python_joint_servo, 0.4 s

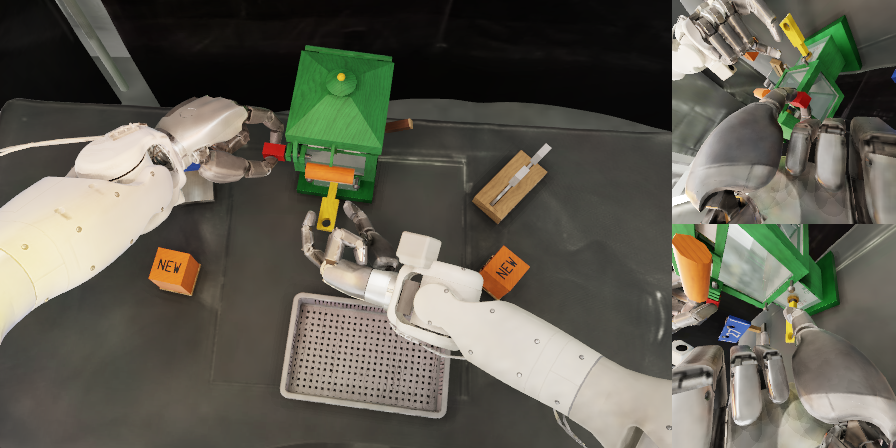R joints 61 -34 -1 81 129 -12 -16, 525 23 101, 95 31 -7, 31 -95 -10, 42, tips -52 -68 200, -49 -121 200, -25 -77 96, -5 -80 91, 13 -87 82. L joints 106 -30 -51 68 -37 -14 22, 586 102 179, 1 -63 -78, 100 -7 7, 14, tips -42 83 193, -42 106 193, -25 77 98, -4 79 93, 14 85 83. Camera 237 13 950, 30 0 -95, 1 -100 0
right.servo_j([1.061, -0.592, -0.009, 1.414, 2.260, -0.216, -0.288])
right.gripper.move(0.042)
right.move_thumb(-0.052, -0.068, 0.200)
right.move_index(-0.049, -0.121, 0.200)
right.move_middle(-0.025, -0.077, 0.096)
right.move_ring(-0.005, -0.080, 0.091)
right.move_little(0.013, -0.087, 0.082)
left.servo_j([1.856, -0.520, -0.885, 1.183, -0.637, -0.248, 0.384])
left.gripper.move(0.014)
left.move_thumb(-0.042, 0.083, 0.193)
left.move_index(-0.042, 0.106, 0.193)
left.move_middle(-0.025, 0.077, 0.098)
left.move_ring(-0.004, 0.079, 0.093)
left.move_little(0.014, 0.085, 0.083)

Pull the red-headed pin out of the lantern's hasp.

right.gripper.move(0.045)
right.move_thumb(-0.051, -0.068, 0.200)
right.move_index(-0.048, -0.120, 0.200)
left.servo_j([1.850, -0.542, -0.893, 1.153, -0.640, -0.221, 0.424])
left.gripper.move(0.000)
